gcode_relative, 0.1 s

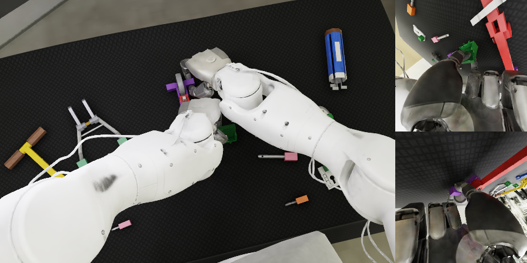R 604 -7 27, 10 28 -95, -99 4 -10, 13, tips -39 -86 193, -38 -107 193, -20 -77 100, 0 -78 94, 18 -84 82. L 450 -46 73, -19 -25 -95, 97 8 -22, 8, tips -39 88 189, -39 104 190, -22 77 101, -3 78 96, 16 84 85. Camera 239 62 940, 25 -6 -97, -24 -97 0

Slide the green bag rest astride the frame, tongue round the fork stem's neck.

T1 G91 G1 X0.0 Y0.0 Z0.0 A0.0 B0.0 C0.0 S0.0
T2 G91 G1 X6.6 Y12.7 Z12.8 A-0.2 B-3.4 C1.2 S0.0
